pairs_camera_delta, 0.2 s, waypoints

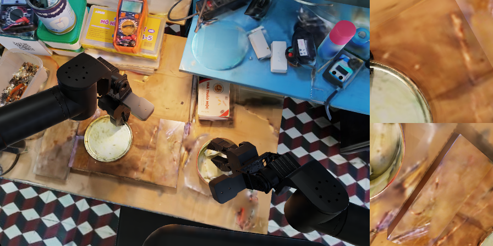R 85 86 831, -40 -5 92, -34 -92 -20, 33. L -200 -11 916, -8 34 94, -58 75 -32, 9. Camera 931, 0 -23 -97

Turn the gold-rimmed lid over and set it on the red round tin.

R: position x=+3 y=-3 z=-19 rotation rx=+0.8 ry=-5.3 rz=+6.6 grip=+1 | L: position x=+12 y=-2 z=-25 rotation rx=+0.2 ry=+0.4 rz=-0.2 grip=-9
